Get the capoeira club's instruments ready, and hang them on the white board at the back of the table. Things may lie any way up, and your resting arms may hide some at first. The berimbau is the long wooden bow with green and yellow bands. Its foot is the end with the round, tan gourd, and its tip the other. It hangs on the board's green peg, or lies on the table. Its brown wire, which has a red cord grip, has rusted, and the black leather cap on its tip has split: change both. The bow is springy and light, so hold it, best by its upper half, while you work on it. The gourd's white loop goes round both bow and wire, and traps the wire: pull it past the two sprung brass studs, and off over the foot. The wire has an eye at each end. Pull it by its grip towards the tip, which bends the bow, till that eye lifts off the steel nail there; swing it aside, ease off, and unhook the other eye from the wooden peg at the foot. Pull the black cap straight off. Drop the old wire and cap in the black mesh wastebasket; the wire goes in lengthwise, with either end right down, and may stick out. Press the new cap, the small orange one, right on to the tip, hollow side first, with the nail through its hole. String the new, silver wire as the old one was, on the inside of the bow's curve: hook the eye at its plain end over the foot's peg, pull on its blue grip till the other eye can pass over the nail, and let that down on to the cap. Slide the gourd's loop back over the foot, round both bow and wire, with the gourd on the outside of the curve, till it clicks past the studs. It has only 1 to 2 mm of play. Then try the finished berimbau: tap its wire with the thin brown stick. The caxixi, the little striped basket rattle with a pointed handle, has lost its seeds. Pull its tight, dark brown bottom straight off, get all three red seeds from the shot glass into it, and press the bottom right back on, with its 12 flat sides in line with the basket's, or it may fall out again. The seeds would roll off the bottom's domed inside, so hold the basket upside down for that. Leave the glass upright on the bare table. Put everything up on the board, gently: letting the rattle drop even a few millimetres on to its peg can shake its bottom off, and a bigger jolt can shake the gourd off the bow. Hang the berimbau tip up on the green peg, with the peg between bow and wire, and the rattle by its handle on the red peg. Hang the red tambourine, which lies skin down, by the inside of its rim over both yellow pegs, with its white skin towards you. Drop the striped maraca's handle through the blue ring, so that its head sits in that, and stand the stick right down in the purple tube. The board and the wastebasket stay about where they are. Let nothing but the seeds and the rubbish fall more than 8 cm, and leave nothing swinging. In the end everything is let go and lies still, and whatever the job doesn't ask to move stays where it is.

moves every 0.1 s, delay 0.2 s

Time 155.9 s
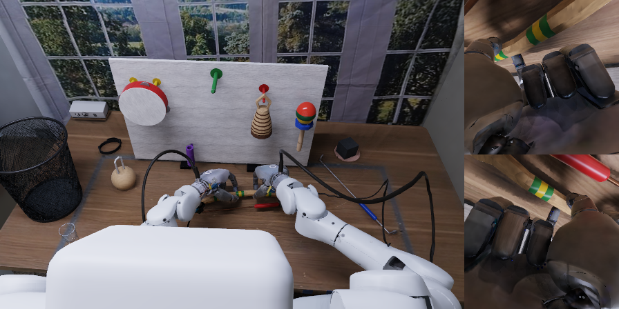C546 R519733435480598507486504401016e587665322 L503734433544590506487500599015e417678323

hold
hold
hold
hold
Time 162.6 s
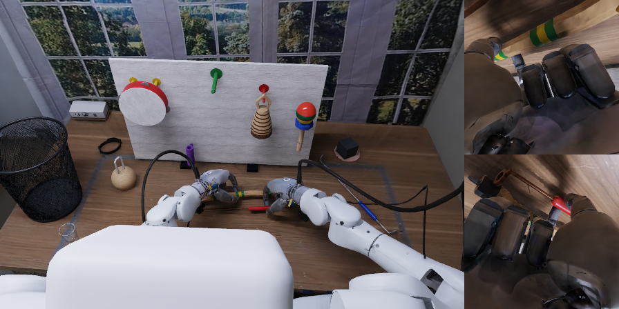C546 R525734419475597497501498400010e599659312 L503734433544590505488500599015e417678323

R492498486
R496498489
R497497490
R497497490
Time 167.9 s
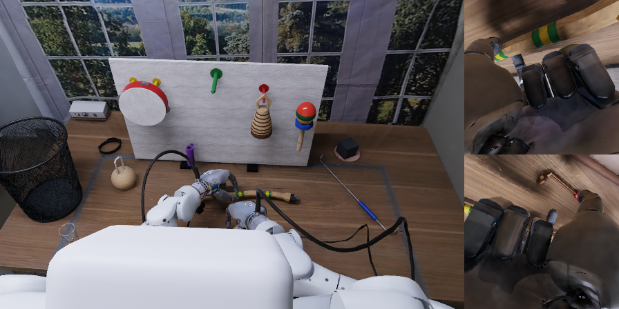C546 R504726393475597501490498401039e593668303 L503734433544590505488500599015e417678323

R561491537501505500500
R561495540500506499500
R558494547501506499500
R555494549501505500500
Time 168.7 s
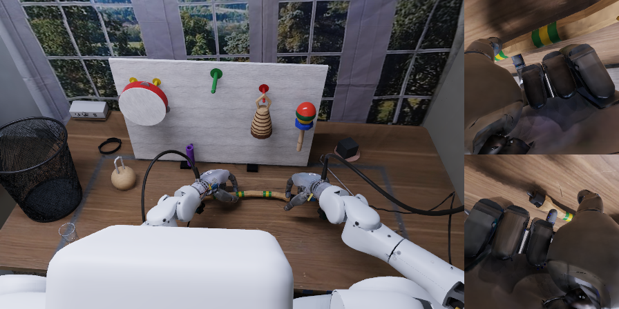C546 R545723420474597502479497402039e605654304 L503734433544590505488500599015e417678323

R510499514
R504499505
hold
hold
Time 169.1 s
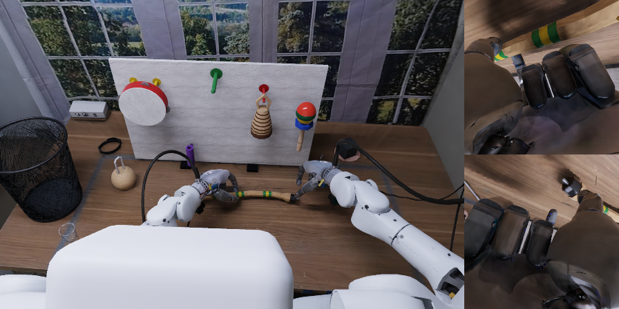C546 R553722429474597503476497403039e604654309 L503734433544590505488500599015e417678323

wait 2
R496510499500501500500
R494519499
R494526497
R496526498
R497519499
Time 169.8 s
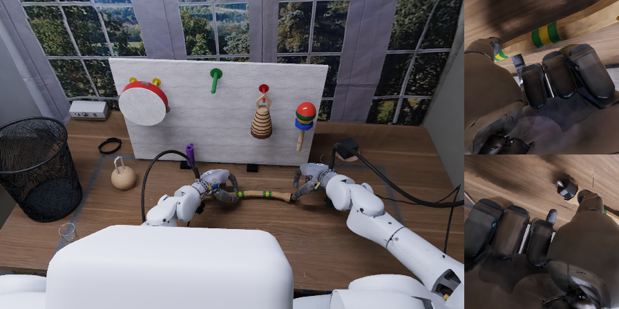C546 R550727429474596504476497403039e602656309 L503734433544590505488500599015e417678323

R499512500
R501505502500500499460
R501501502500500499460
R501500501500500500484
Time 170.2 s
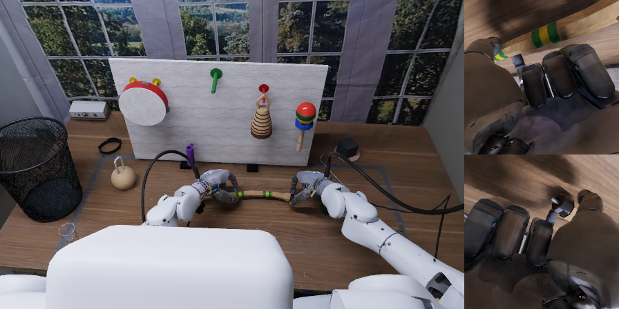C546 R549733429474597503476497403020e600659310 L503734433544590505488500599015e417678323

R501499501501500500484
R501499501501501500484
hold
hold
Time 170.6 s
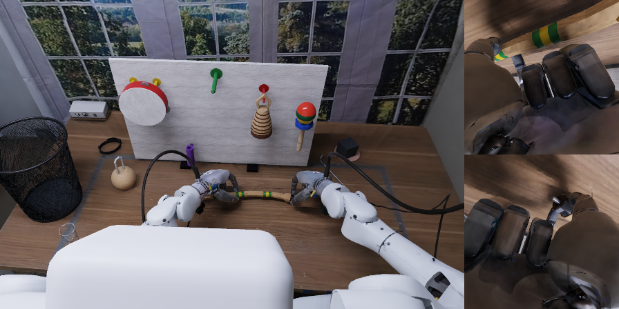C546 R549733429474597503476497403020e600659310 L503734433544590505488500599015e417678323

hold
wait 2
R507500499
R514500497
R519500496
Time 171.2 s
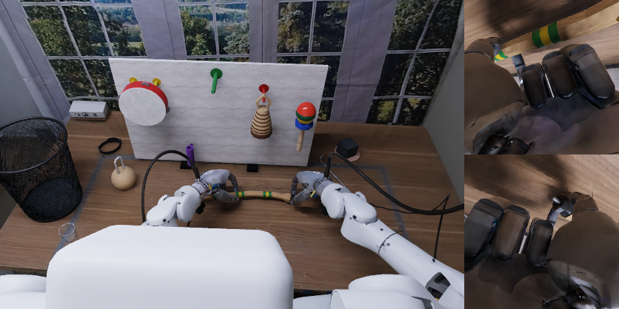C546 R550733429474597504476497403020e600658309 L503734433544590505488500599015e417678323

R520501497
R518499496
R517497496
R511497498
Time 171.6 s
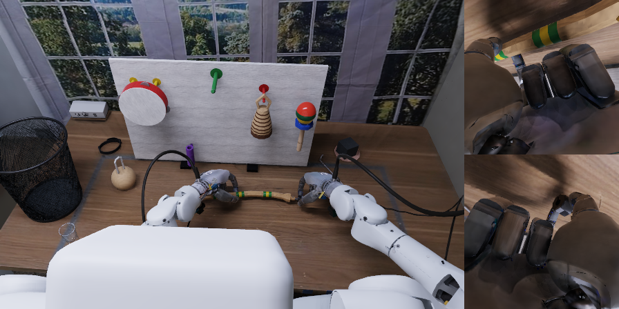C546 R556733427474597504475497403020e603656307 L503734433544590505488500599015e417678323

R508488498
R509479497
R507484500
R503494501
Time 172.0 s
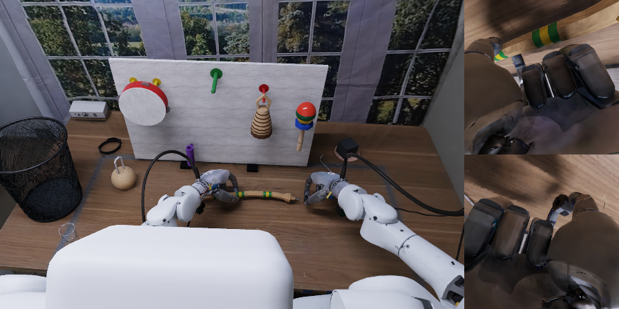C546 R561728426474597504475497403020e605653306 L503734433544590505488500599015e417678323

R500501498
R500501498
hold
hold
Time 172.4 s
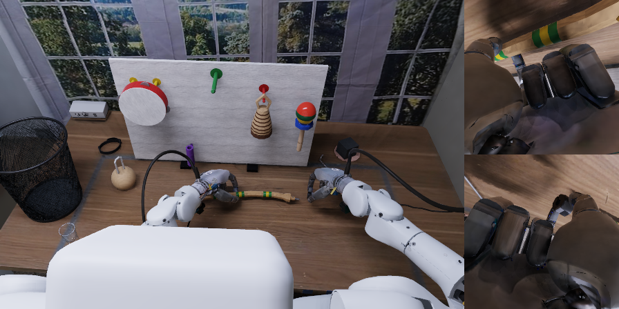C546 R562727426474597504475497403020e607651304 L503734433544590505488500599015e417678323

hold
R488495488500498500490
R477490477500497500490
R463489464500495500490
R456489456500494500490
R452493452500494501490
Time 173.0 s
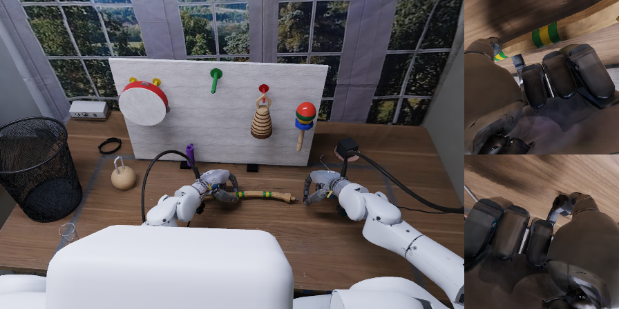C546 R554724418475597503478498402020e608649301 L503734433544590505488500599015e417678323

R452495452501494501490
R453500452501494500490
R452503451500494500490
R452507449499494501490e492518484
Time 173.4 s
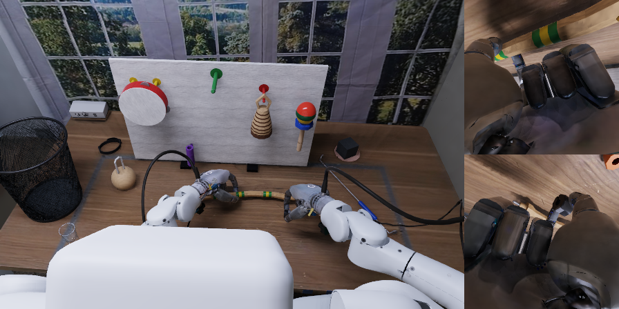C546 R536721401475597503486499401020e610649295 L503734433544590505488500599014e417678323

R452509450500494501490e490521484
R454515450499495501490
R453519450499495501490
R466526463499496501490
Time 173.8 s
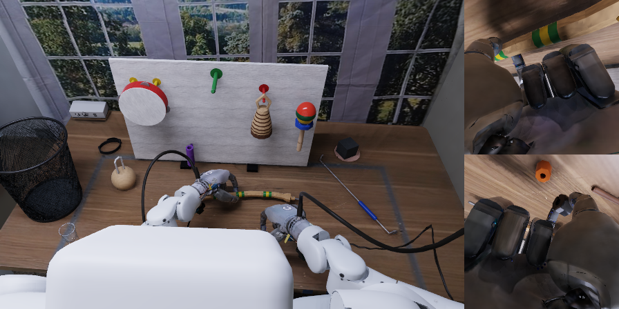C546 R517724383475597503493501400020e606655289 L503734433544590505488500599014e417678323

R479533475498497501490
R495528490
R499520496
R500509499
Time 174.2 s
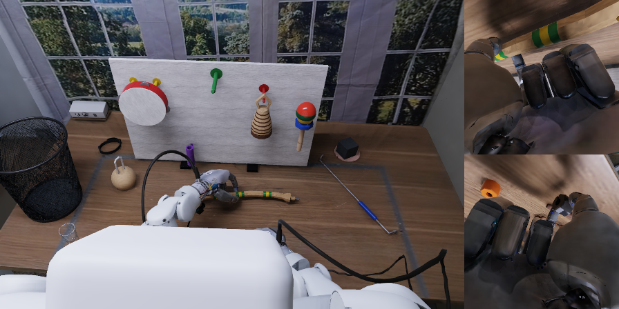C546 R508733373474596501497500400020e602662286 L503734433544590505488500599014e417678323

R500504499
R499501500500500500520
R499500500500500500520
R500500500500500500515
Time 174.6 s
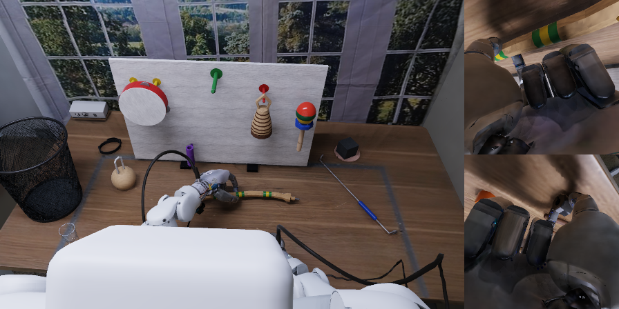C546 R508736372474596500497500400020e601663286 L503734433544590505488500599014e417678323

hold
hold
hold
hold
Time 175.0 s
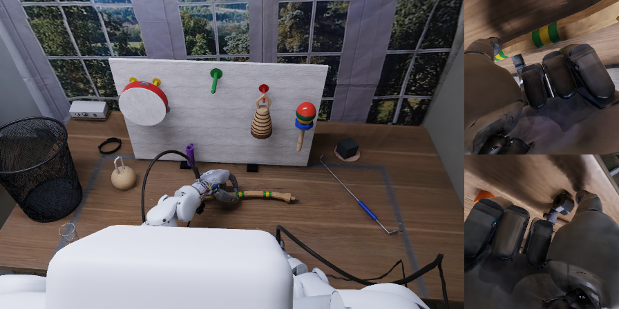C546 R507736372474596500497500400035e602662286 L503734433544590505488500599014e417678323

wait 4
R503488500
R506476500
R508472503504496496506
R510475504507492492506
R510487505510487486500
R508497506513482482500
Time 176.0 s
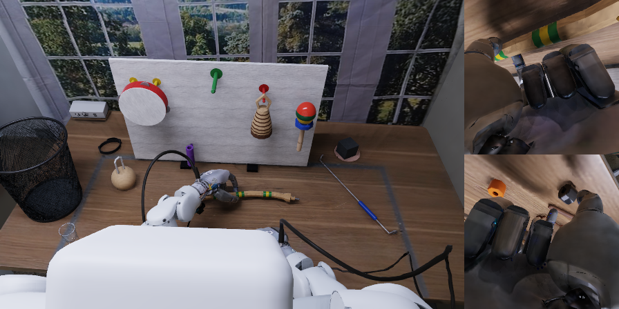C546 R511728373478598502501502400038e605658287 L503734433544590505488500599014e417678323

R508504504513481481500
R511506505514481480500
R511506505514481480500
R511506505513481480500
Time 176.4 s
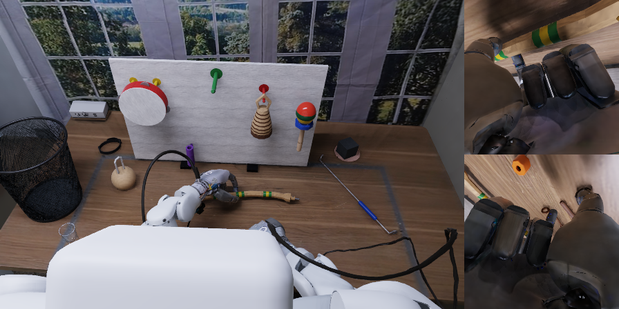C546 R515726375504598521532519407039e609652291 L503734433544590505488500599014e417678323

R511506506513481480500
R511505507514482480500
R512505506514482480500
R512505505514481480500
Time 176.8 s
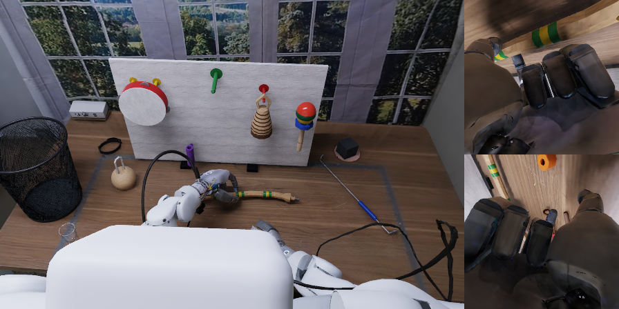C546 R519728378523587545562522425039e610648293 L503734433544590505488500599014e417678323

R512505506514481480500e502495498
R511505506514482480500e502497498
R511504506512484482500
R510504506511485484500
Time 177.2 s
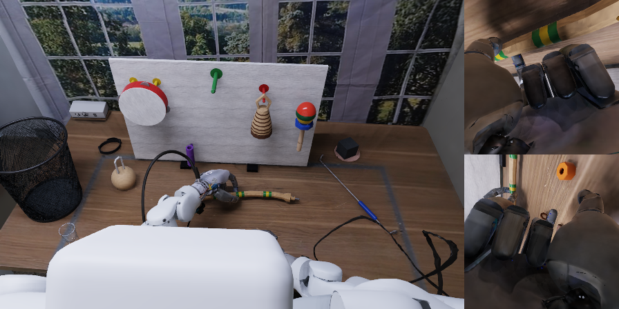C546 R523729380530567568586513450039e612646294 L503734433544590505488500599014e417678323

R508503505509488488500
R506504502506492491500
R503502501503496495500
hold
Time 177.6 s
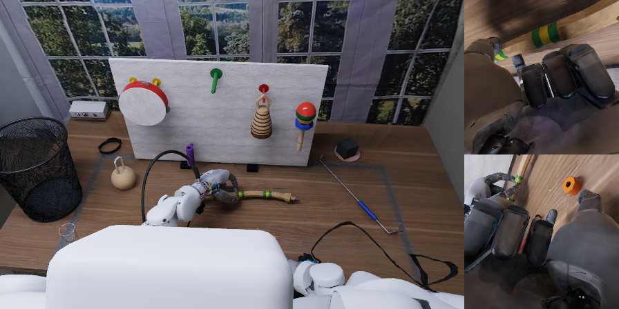C546 R526730382528551581594501467039e612644294 L503734433544590505488500599014e417678323

hold
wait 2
R502506507500503500500
R504512514500506500500
R506513518500505500500
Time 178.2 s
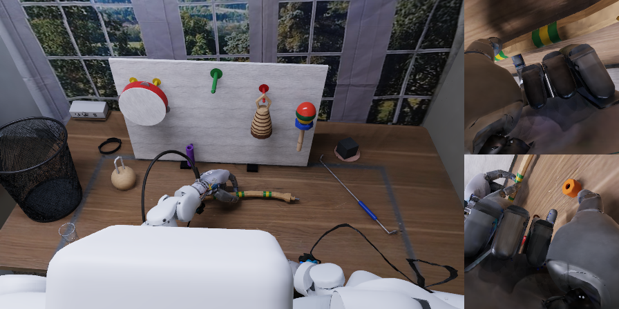C546 R527731382528550582594500467039e612645295 L503734433544590505488500599014e417678323

R507513519
R506509515
R505505510
R502503505500501500481
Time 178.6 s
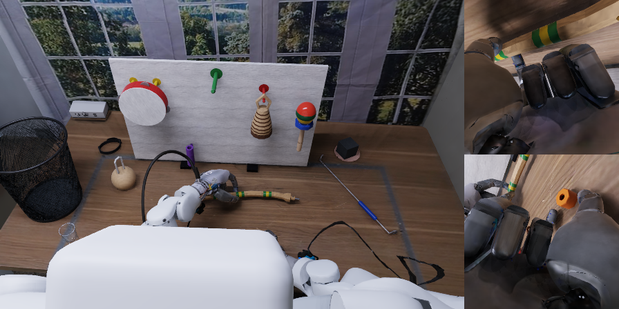C546 R529736389533550580593500462039e609650296 L503734433544590505488500599014e417678323

R501503502500501500481
R500502500500501500494
hold
R500501500500500500478
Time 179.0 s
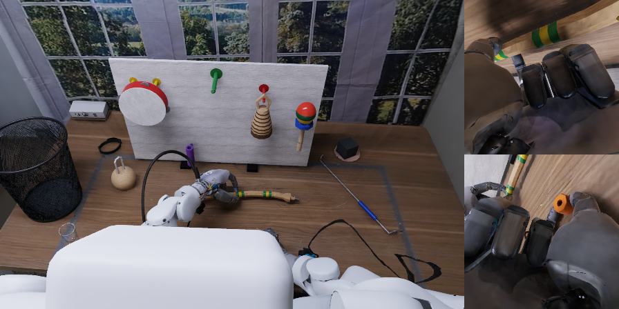C546 R530737391533550580592500462022e609651296 L503734433544590505488500599014e417678323

R500501500500500500478
R500500500500500500482
R500500500500500500482
R500501500500500500482
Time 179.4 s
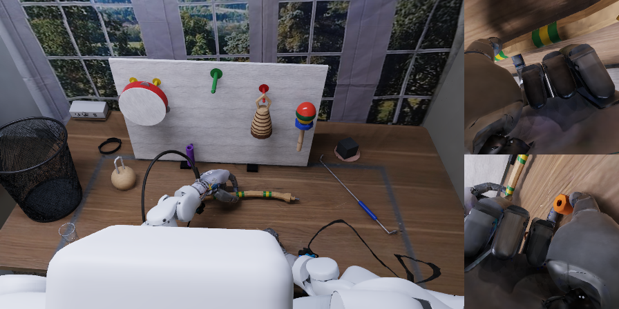C546 R530737391533550580592500462021e609650297 L503734433544590505488500599014e417678323

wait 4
R500488499
R500475500
R503471508497505507490
R507473516494510514490
R514482522492514518490
R517490526491517522490
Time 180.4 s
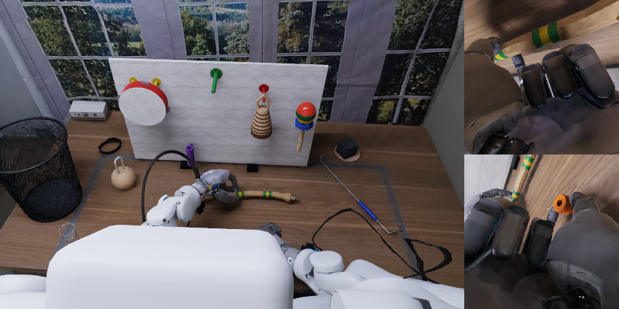C546 R532730392534559574589506455021e611645297 L503734433544590505488500599014e417678323

R521495528490518523490
R522496527489518522490
R522495527489518522490e498505497
R521494528490518522490e497508496
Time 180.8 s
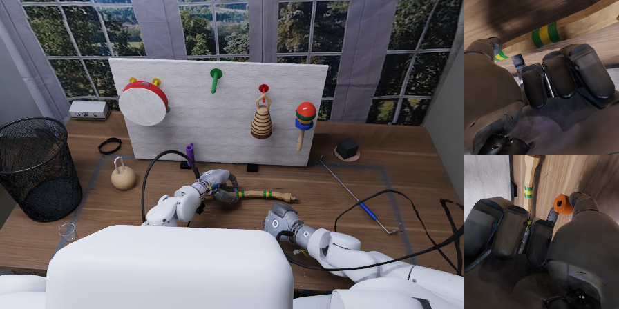C546 R538728400526580554569523432021e612643298 L503734433544590505488500599014e417678323

R522495527490519523490
R522496526489519523490
R521496526489518522490
R521496527489518522490
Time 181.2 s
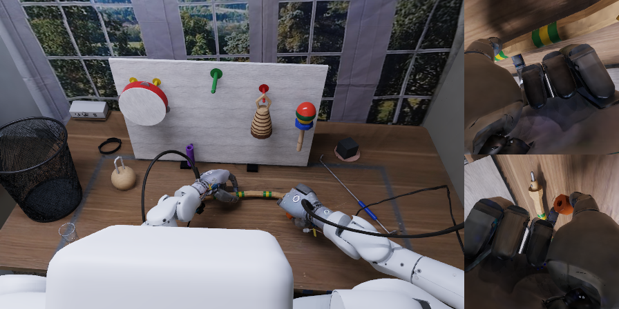C546 R546727410508593535538529412021e611646298 L503734433544590505488500599014e417678323

R521494528489518523490
R521494528489518523490e491515504
R522495528490518522490e490517505
R523495527489519523490
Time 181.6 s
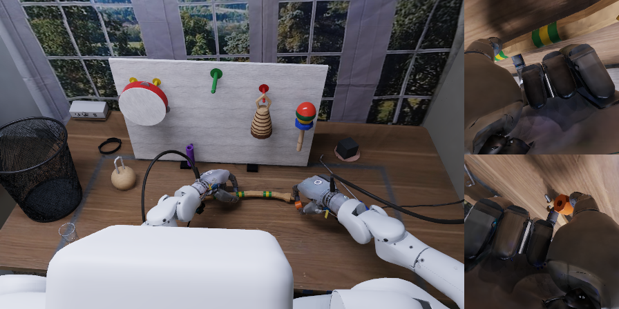C546 R554726420482597519506520402021e609650300 L503734433544590505488500599014e417678323

R522497524489518521490
R518495524491516519490
R507498517495510513490
R500501511497506507490
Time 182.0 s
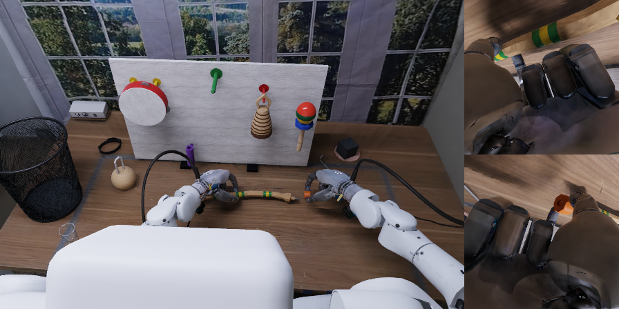C546 R561726429456589512477502403021e605655303 L503734433544590505488500599014e417678323

R497501505498503503490
R499499502
R499498501
R499498501
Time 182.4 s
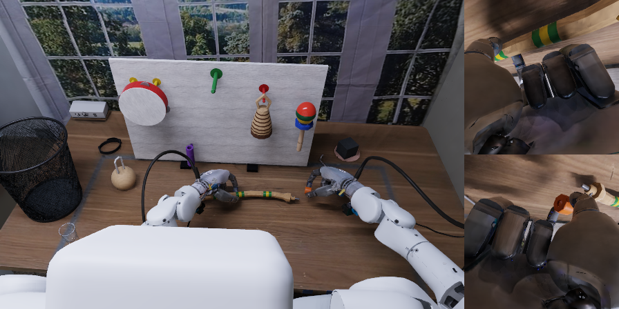C546 R561727431452587512472498404021e603658304 L503734433544590505488500599014e417678323

R499498500
R500498500
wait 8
R498506496
R497512491501499499490
R496517487
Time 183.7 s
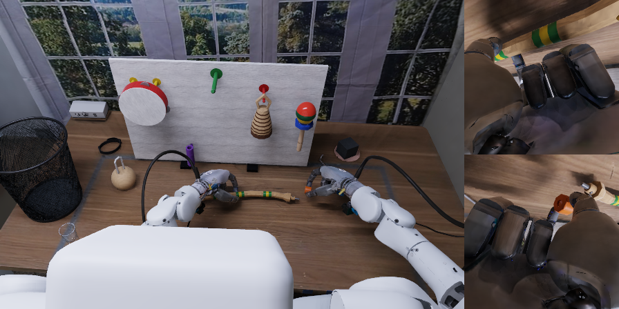C546 R561726431452587513471498404021e603658304 L503734433544590505488500599014e417678323

R494519486500499499490
R490513492
R487507497
R487502501
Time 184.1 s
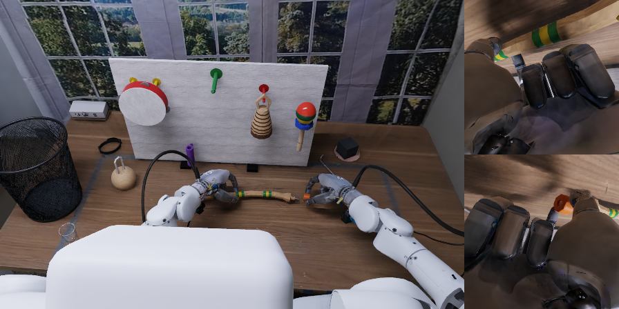C546 R559732427453587513472499404021e602659302 L503734433544590505488500599014e417678323

R488500503
R493499502
R496499501
hold
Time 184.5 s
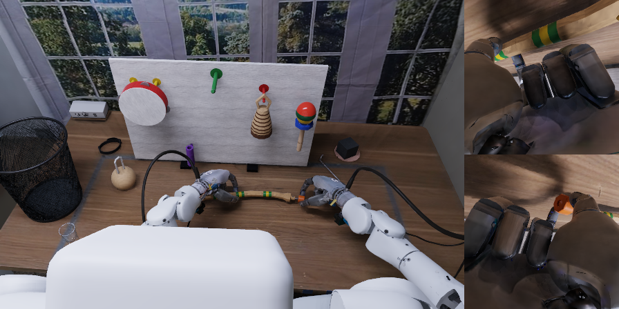C546 R555732428453587513472499404021e601660302 L503734433544590505488500599014e417678323

hold
R497501500
R496502500
R494502500
R494501500
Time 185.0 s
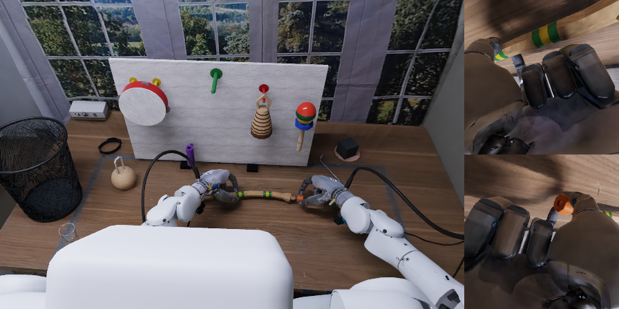C546 R555733428453587513472499404021e601661302 L503734433544590505488500599014e417678323

R492500501
R491500502
R489500503
R489500502
